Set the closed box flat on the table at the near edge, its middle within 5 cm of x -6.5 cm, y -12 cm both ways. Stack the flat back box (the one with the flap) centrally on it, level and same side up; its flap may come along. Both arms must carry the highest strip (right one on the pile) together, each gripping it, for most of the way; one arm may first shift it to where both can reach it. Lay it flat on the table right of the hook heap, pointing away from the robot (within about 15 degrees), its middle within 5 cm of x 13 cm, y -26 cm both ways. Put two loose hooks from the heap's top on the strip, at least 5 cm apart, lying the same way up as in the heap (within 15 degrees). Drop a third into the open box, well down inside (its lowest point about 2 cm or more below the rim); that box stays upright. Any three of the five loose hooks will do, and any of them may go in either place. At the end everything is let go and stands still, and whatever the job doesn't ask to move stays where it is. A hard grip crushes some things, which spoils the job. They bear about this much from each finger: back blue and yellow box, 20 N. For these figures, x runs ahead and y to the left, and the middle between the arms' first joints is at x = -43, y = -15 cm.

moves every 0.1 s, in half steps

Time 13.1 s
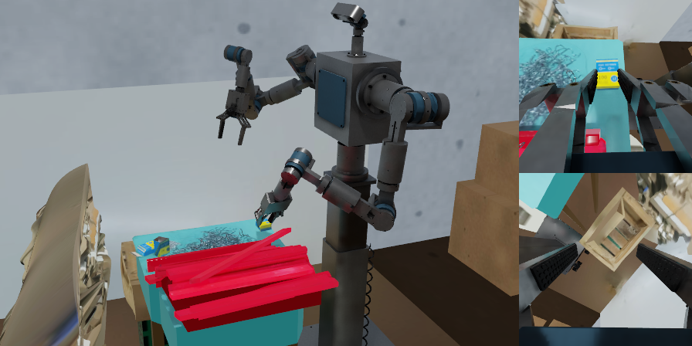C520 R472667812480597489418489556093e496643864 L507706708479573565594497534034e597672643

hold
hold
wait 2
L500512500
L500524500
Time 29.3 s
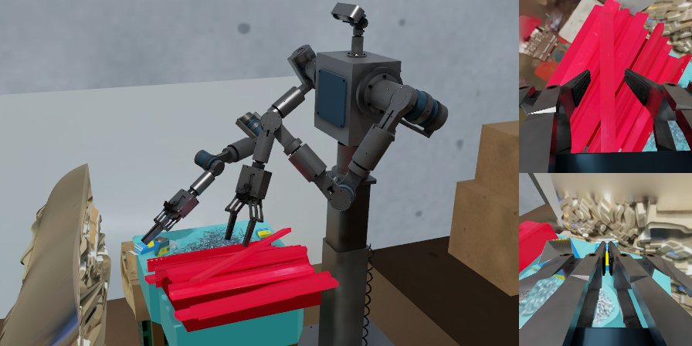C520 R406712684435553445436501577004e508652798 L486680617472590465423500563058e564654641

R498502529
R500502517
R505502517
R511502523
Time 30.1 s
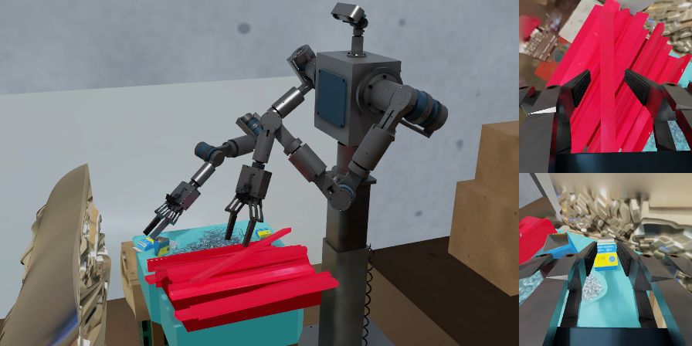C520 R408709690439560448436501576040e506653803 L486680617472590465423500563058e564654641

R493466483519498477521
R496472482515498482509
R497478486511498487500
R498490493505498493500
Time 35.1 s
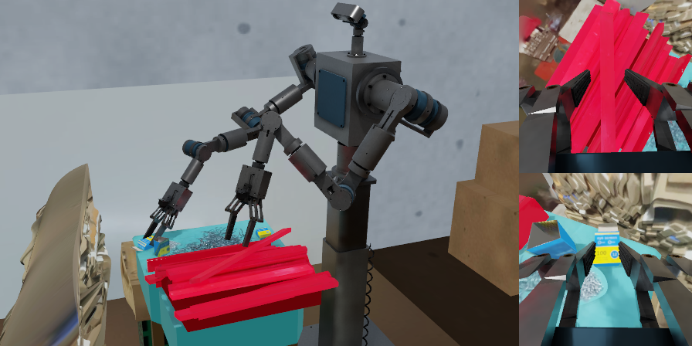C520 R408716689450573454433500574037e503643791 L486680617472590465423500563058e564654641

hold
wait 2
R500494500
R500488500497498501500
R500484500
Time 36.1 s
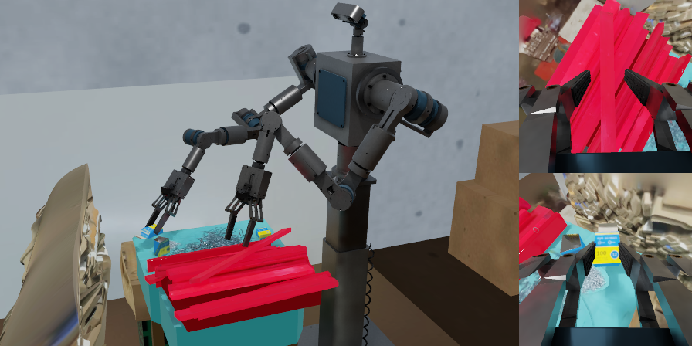C520 R413703689454572449426500567037e502646797 L486680617472590465423500563059e564654641

R557426512501470498500
R561428513501468498500
R559426513500468500500e494506523
R543444509500476500500e498502512
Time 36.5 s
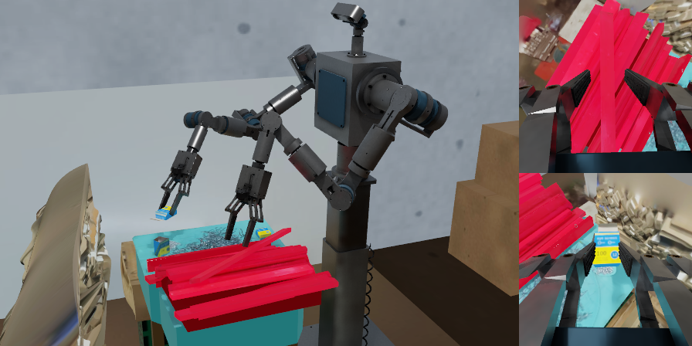C520 R425687691467573440412500548037e500648803 L486680617472590465423500563058e564654641

R532460505498484499500
R516480504500492500500
R502494501
hold
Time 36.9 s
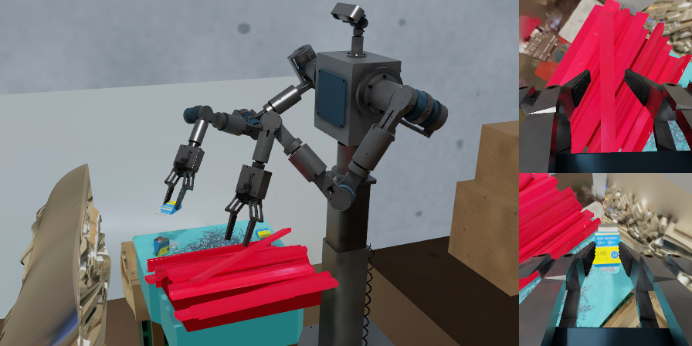C520 R428684692471573438410501543037e500648805 L486680617472590465423500563059e564654641

hold
hold
R515506501500496500500e503506510
R556518505501480503500e508522531
R611534510502462505500e516538555
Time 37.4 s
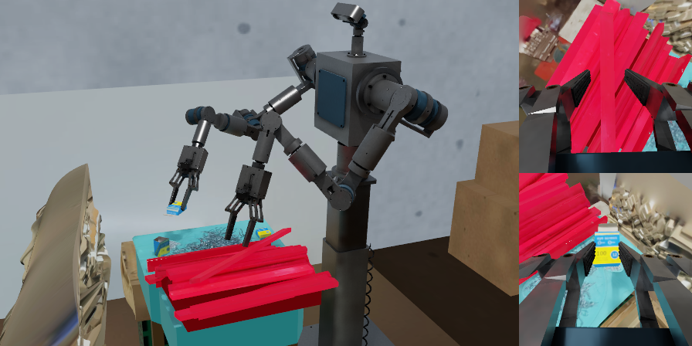C520 R433685692474573436407499537037e500650807 L486680617472590465423500563059e564654641

R670554519503448503500e523548576
R720566532502436501500e531552590
R750568550503432499500e538548595
R750560562502436494500e538538588
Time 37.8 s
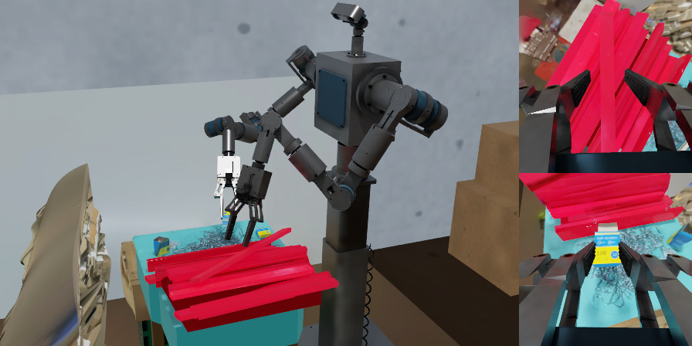C520 R484698700507573432401497486036e507660826 L486680617472590465423500563059e564654641

R714544562501446492500e532526571
R635526544500466494500e520514545
R553510519499488497500e510506520
R507502505
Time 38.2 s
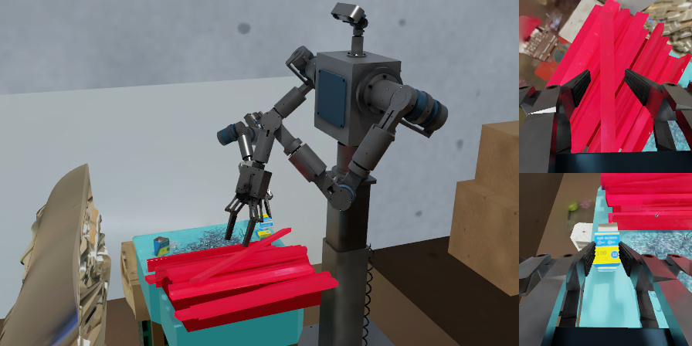C520 R508703707523573436406500466036e511664834 L486680617472590465423500563059e564654641

hold
hold
hold
R500510500
R502522501
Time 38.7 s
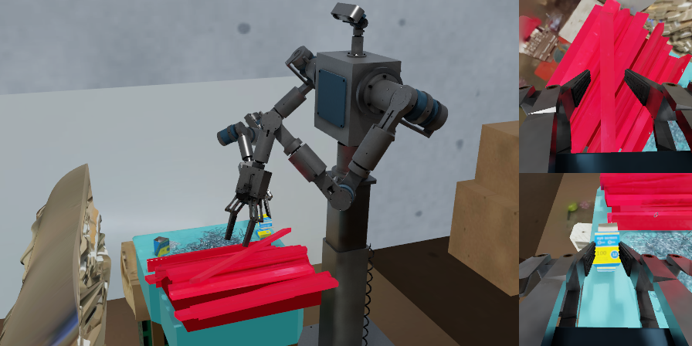C520 R507704707523573435406500466037e511664835 L486680617472590465423500563059e564654641

R502528501
R503524499
R500520500
R500512500502500501521
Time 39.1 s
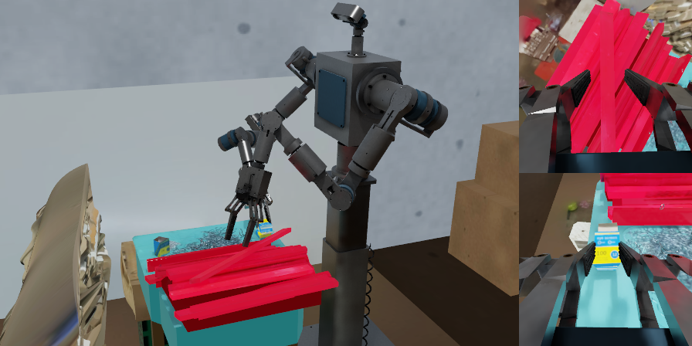C520 R508709707523573435406500466039e513665835 L486680617472590465423500563059e564654641

R500504500501500498521
R500500500500500500515
hold
hold
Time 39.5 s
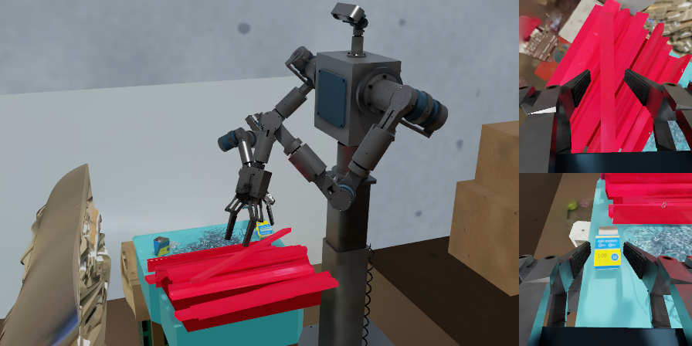C520 R508709707523573436406500466056e513665835 L486680617472590465423500563059e564654641

hold
hold
R500490500
R500482500
R503460474499508496500
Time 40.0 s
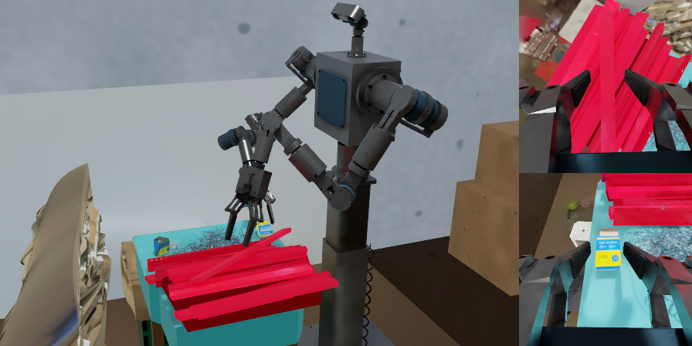C520 R508707707523573436405501468056e512664834 L486680617472590465423500563059e564654641

R508442450500518489500
R511438428500524487500
R513442416500528487500
R515442410500530487500
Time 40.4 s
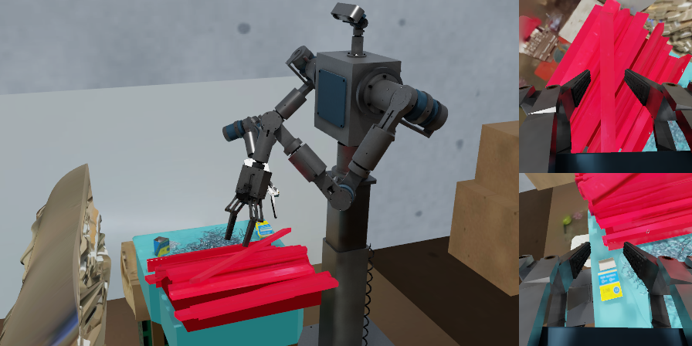C520 R510695691517571432401511487056e512663821 L486680617472590465423500563059e564654641

R517442412500530487500
R514454431500522489500
R509468450500514494500
R502484477501508498500
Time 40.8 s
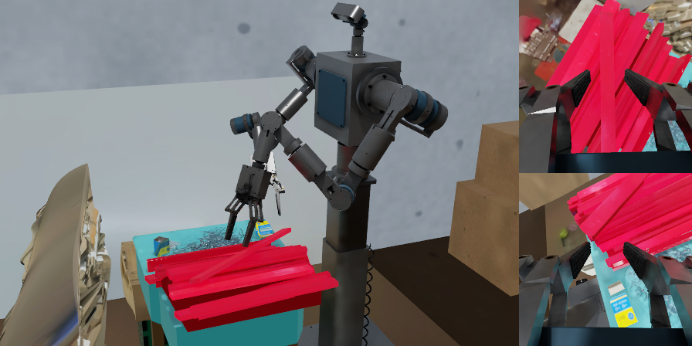C520 R513686678512571430402518502056e514661808 L486680617472590465423500563059e564654641

R503494492
hold
hold
hold
R501500498501502498500e500500500
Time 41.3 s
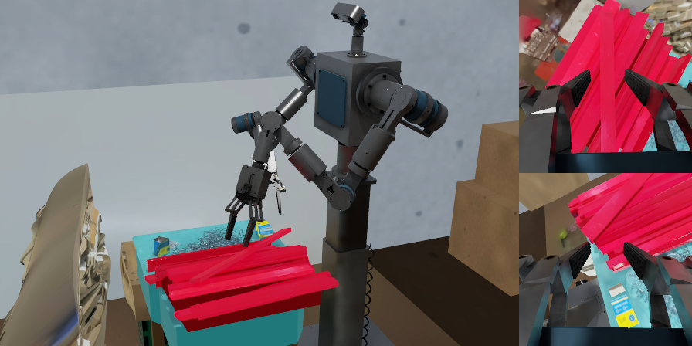C520 R513686678511571430402518503056e514661807 L486680617472590465423500563059e564654641

R500500494501506496500e502498494
R501502485503512492500e505498487
R504502476504520489500e506494479
R506500472504524489500e505492474
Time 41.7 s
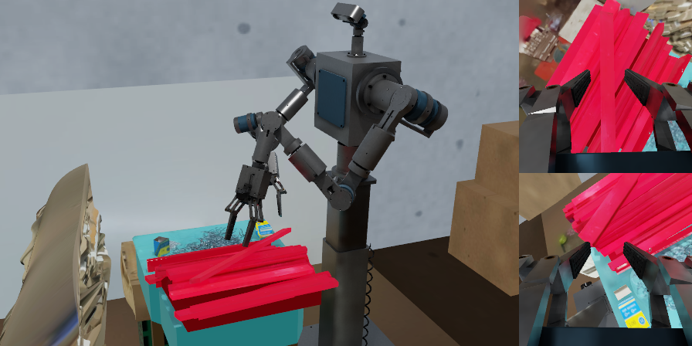C520 R513686675508572431404525515056e515660804 L486680617472590465423500563059e564654641

R505498468503528486500e508492471
R507498464503530486500e510490467
R507496462503532486500e511488464
R507492462500532487500e510488465
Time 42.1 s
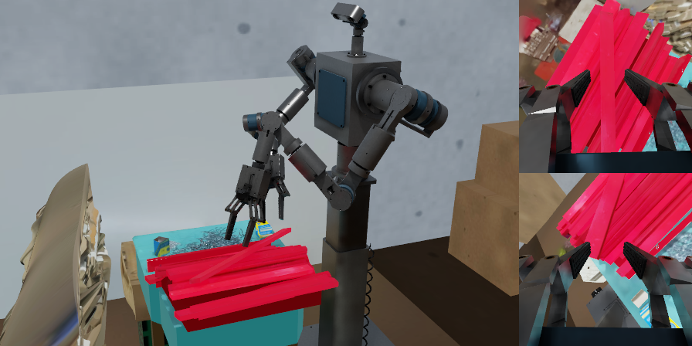C520 R514686667499573432414535538056e517658797 L486680617472590465423500563059e564654641

R507490464498530487500e512488468
R505488468498528489500e511488470
R505488470497526490500e510488472
R505488474496520492500e508490477
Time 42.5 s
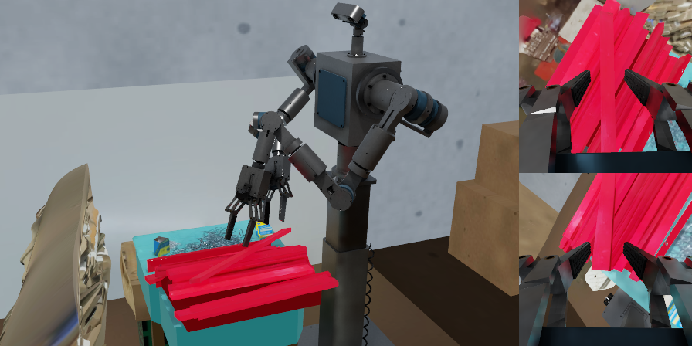C520 R515684661492572431427542554056e519656791 L486680617472590465423500563059e564654641

R504490482498514495500e506492483
R504494489499510497500e504496489
R501498496e502498494
hold
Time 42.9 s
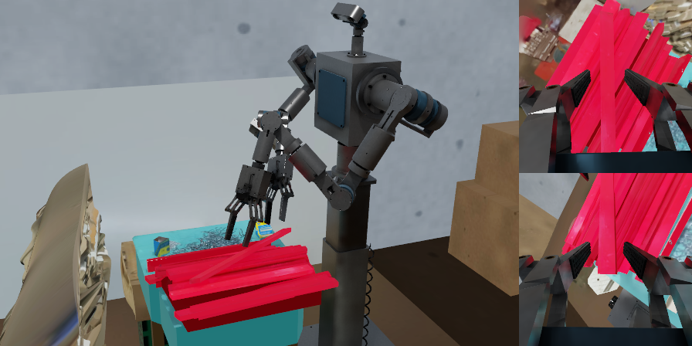C520 R515682659489572431431544557056e520655789 L486680617472590465423500563059e564654641

hold
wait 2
R503510497 L499512502
R505522493 L499524504502502501500
R505524493501500498500 L499528504
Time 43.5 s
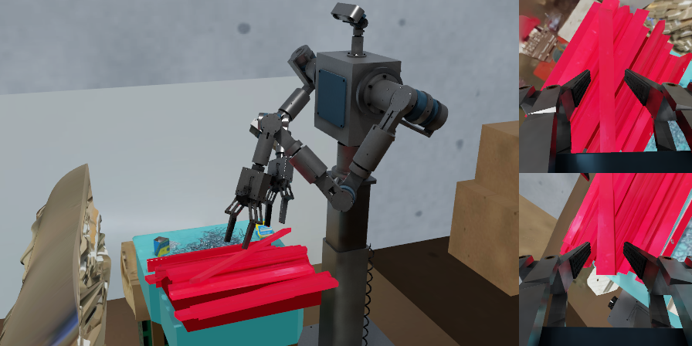C520 R515685658488572431431544558056e520655789 L486682618472590466423500564059e566655641

R506524494e487498508 L497528501
R504518495e480496508 L497524501e513506481
R504516495 L500524500e514506478
R506522494 L500526500
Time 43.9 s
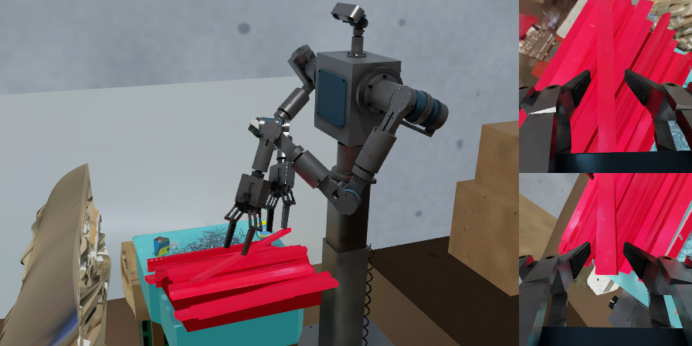C520 R517689657489572431431544557056e519655790 L486688618471590466423500564059e568657639

R509524493 L502530501
R509522493 L502526501
R508518495 L500520500
R505510498498500499491 L500510500500500500491
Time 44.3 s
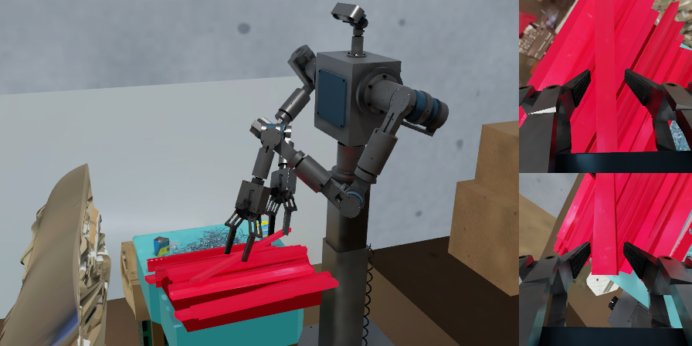C520 R518693656489572431431545557055e520656790 L486692618471590466423500564058e571659639

R503502499498500499491 L500504500500500500491
R500500500500500500481e492496499 L500500500500500500481
R500500500500498500481e492494499 L500500500500500500481
R498500499500498500481 L500500500500500500481
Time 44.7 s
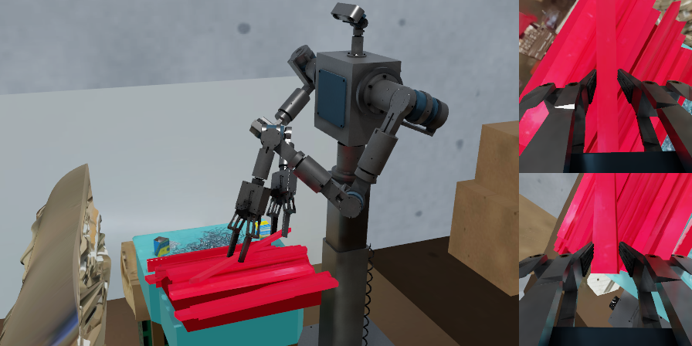C520 R518694656490572431432545557041e520656791 L486692618472590466423500564034e571659639

R500500500500500500481 L500500500500500500481
R501498498500500500491 L500500500500500500481
R500500500500500500491 L500500500500500500491
R500500500500500500491 L500500500500500500491
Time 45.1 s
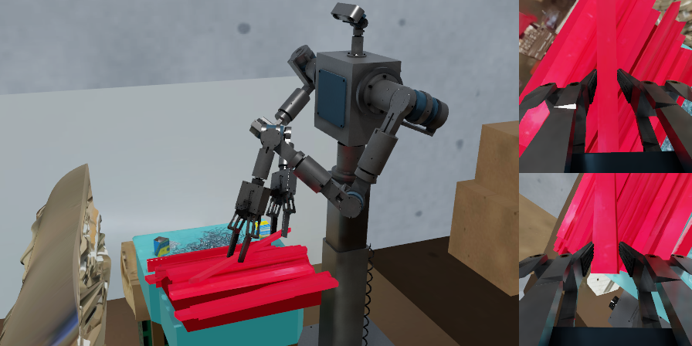C520 R518694656490572431432545557041e520656791 L486692618471590466423500564033e571659639

R500490500 L500490500500500500491
R500478500 L499480502
R491462518503504503490 L487462523501504503490e479484494
R485448535504508506490 L476450542504508506490e468478499
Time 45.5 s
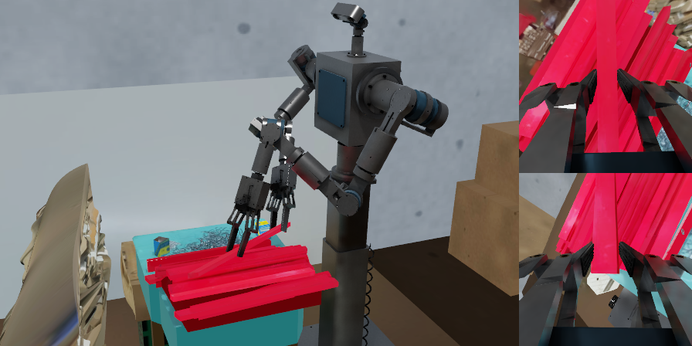C520 R518689659487573433432543559041e519655790 L484688621470590467424498565033e568657639

R480440548506510506490 L468440559506510506490
R478438556506510506490 L464438570506512506490
R476434555505510508490 L461436573505512508490
R475436557505512508490 L461436573507512509490
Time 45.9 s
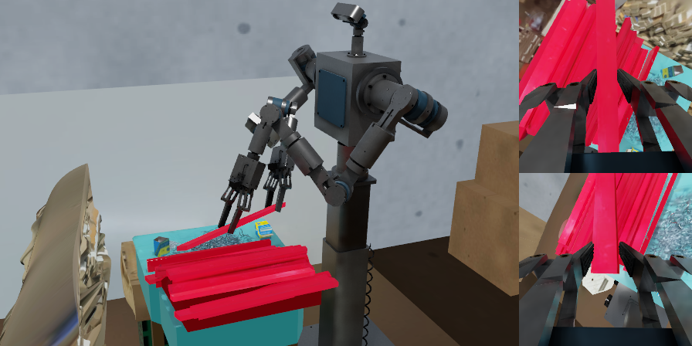C520 R513676670479575438435536566041e515651788 L477675635463589474429491570033e560651643

R481452542504508506490 L469450557506510506490e465466496
R488466528503506503490 L479464539503506503490e474470482
R495482515 L491484520
R499494504 L496494505
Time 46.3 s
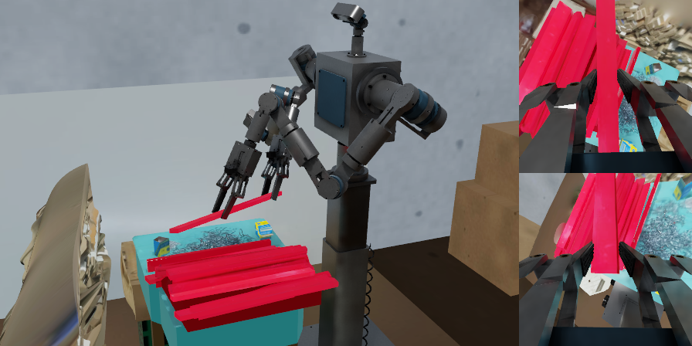C520 R511670676474576440437534570041e513649787 L473669642460589478433488573033e555646643

hold
hold
R497504508502502501490 L494504511502502501490
R493508514503504503490 L489510519504504501490
R491510518503504503490 L487512523503506503490
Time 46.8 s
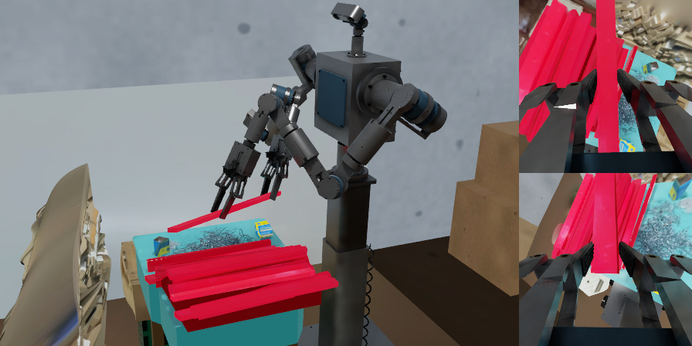C520 R509671678472576441438532571041e513649787 L472670645459589480434486574033e556647643

R493510519503504503490 L487510523503504503490e502500482
R493510519505504504490 L489510524504504501490e500496477
R493506512 L491508520
R493506512501504503490 L489508519501504503490
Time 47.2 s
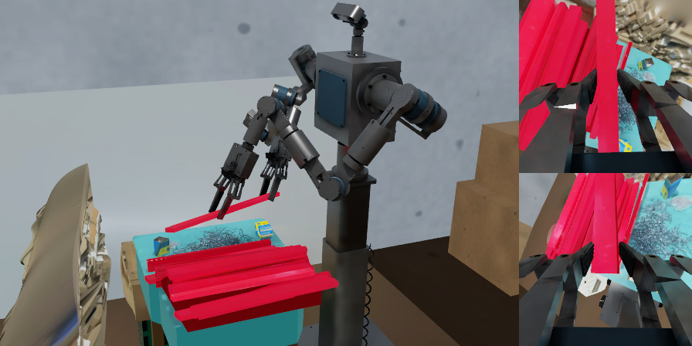C520 R508672681469577444439529574041e513650788 L469672649457589483437484576033e556647640

R494510517503504503490 L488510521503504503490
R493512519504504501490 L487510523504506501490e504498484
R491510518504504501490 L487510523504506501490e500496481
R494510517503504503490 L489510524503504503490
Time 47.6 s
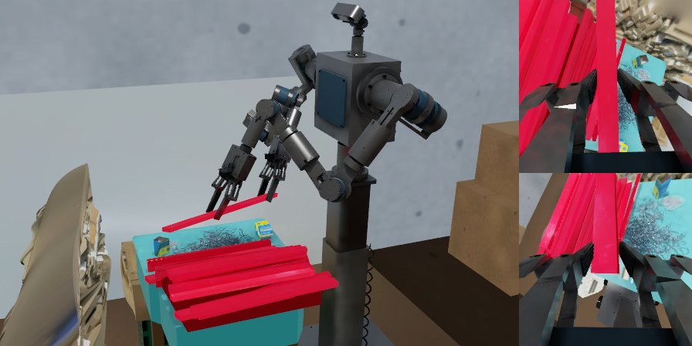C520 R507675685466578447441526576041e513650789 L467674654455588487439481577033e557647639

R494510517503506503490e510508502 L489510524503504503490
R494510517503504503490 L489512526504506501490
R493508514504504501490 L488510521e500496487
R493508514504504501490 L488510521503504503490e500494483
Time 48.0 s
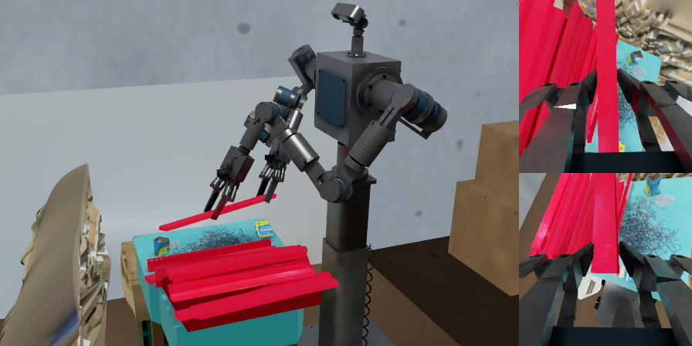C520 R505677688463579450444524579041e514652790 L464676659453588490443478579033e557647639

R492510516503502503490 L487508523503504503490
R491512518503504503490 L489510524503504503490
R494510517504506501490 L489510524503506503490
R494510517504504501490 L487510523504504501490
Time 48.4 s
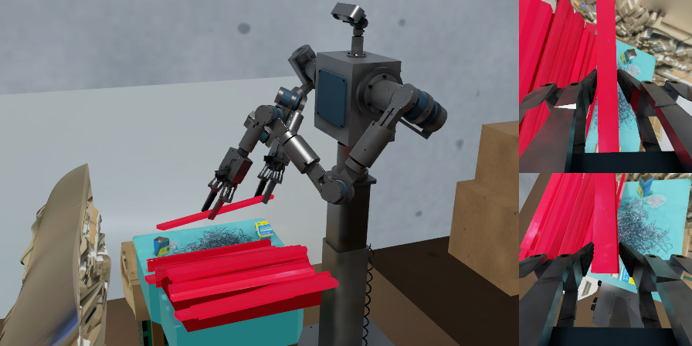C520 R504679692460579453445521581041e513652791 L462678663451587493445475580033e558648638

R492510516503504503490 L487510523504504501490e497494490
R492510516503504503490 L487510525503506503490e498494487
R493508514503504503490 L490508522
R493510514 L491510520502504501490
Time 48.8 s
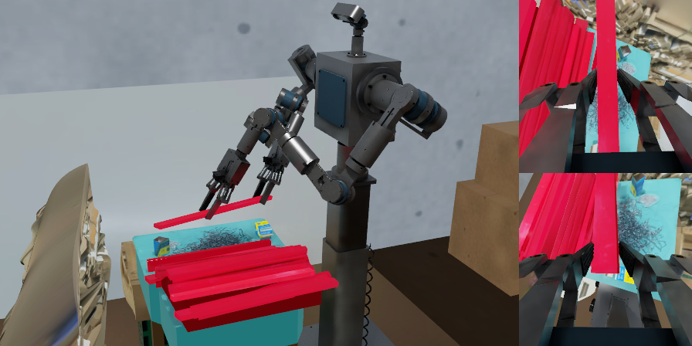C520 R502681695457579456448518583041e513653792 L459680668450586497448473581033e558647637

R492510516504504501490 L487510523504504501490
R491510518504504501490 L487510525503504503490
R492510516503504503490 L489510524503504503490e501498492
R492512516503504503490e511510506 L489510524504506501490e500496489
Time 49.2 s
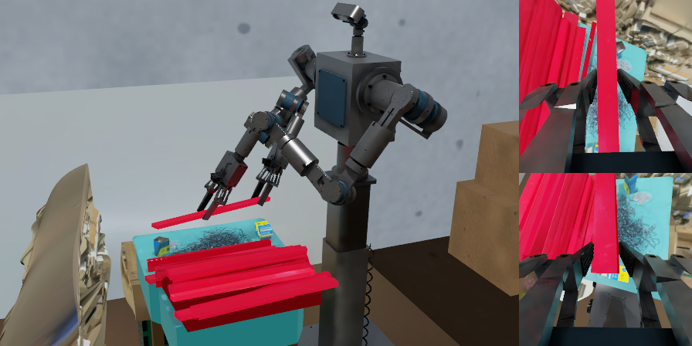C520 R500683699455580460450515585041e513654793 L457683674448586500451470582033e558648638

R492512516503504503490e511510506 L489512524504506501490
R491512518503504503490 L487510523503504503490
R495508515504504501490 L490508522503504503490
R493510514504504501490 L490510522
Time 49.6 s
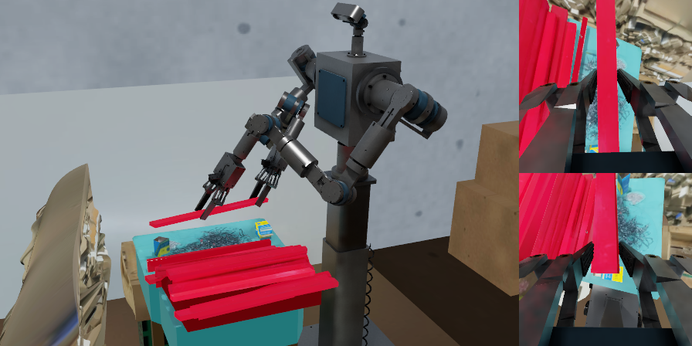C520 R499685702453580463452512587041e515655794 L455684678447585504454467582033e558648638

R492512516502504501490 L488512521502504501490
R492512516504504501490 L489512524504506501490
R492514516 L489512524504504501490
R492514516503504503490 L487512523504504501490
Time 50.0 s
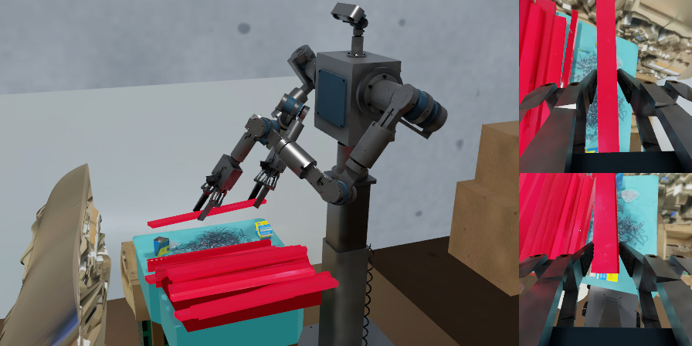C520 R497688706451580466455510589041e515656796 L452687683446584507457465583033e558649640

R492512516503504503490 L487512523503504503490e499498496
R492512516504504501490 L489512524503504503490e499498496
R493512514e514512507 L491512520
R493512514502504501490e516514510 L491512518502504501490
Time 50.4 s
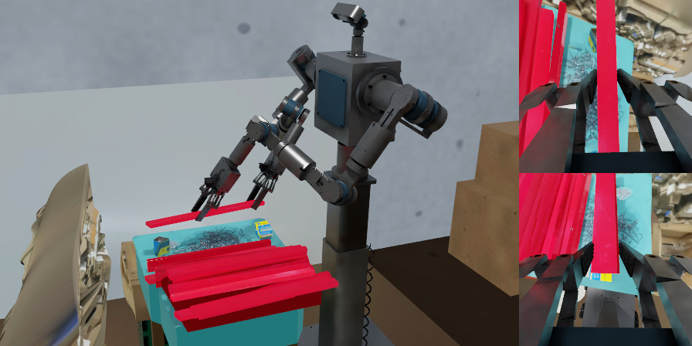C520 R495691709449580469457507590041e516658798 L450690687445583511460463584033e558649640

R493514514504504501490 L490512522504504501490
R492514516 L487512523504504501490
R492514516502504501490 L487514523504504501490
R492514516503504503490 L489514524504504501490
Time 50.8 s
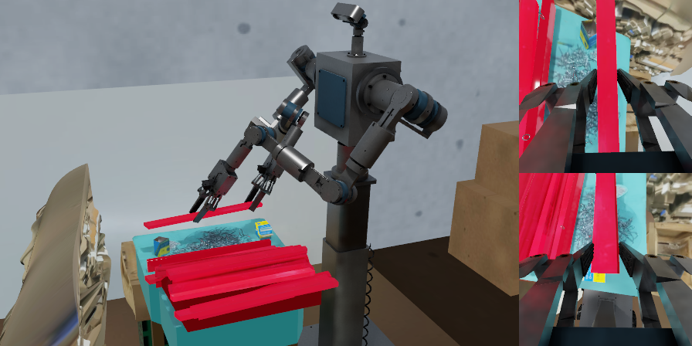C520 R494694713447580472460505591041e517659800 L448693692445582514462460584033e558649641

R492514516503504503490 L490514522502506501490
R492514516504504501490e516512510 L490512522
R493512512e519514507 L491510520502504501490
R493512512502502501490 L491512520504504501490
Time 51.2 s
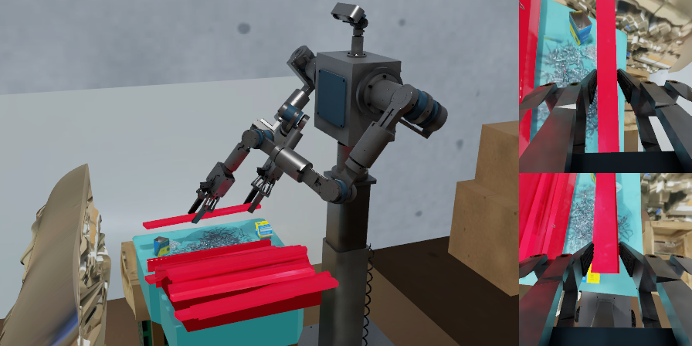C520 R492696716446580475462503593041e519661801 L446696696445582517465459584033e558649643

R492514516504502501490 L490514522
R492516516504504501490 L489514524501504503490
R492516516 L487512523503504503490e498498499
R492516516502502501490 L488514521e496496499
